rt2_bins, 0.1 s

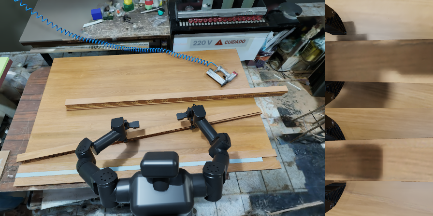R 533 -266 15, 0 0 -100, 99 14 0, 72. L 454 260 15, -2 0 -100, -99 -15 2, 73. Camera -108 -2 1424, 50 -3 -87, -6 -100 0

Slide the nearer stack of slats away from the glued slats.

0 128 128 128 128 128 128 80 128 128 128 128 128 128 81
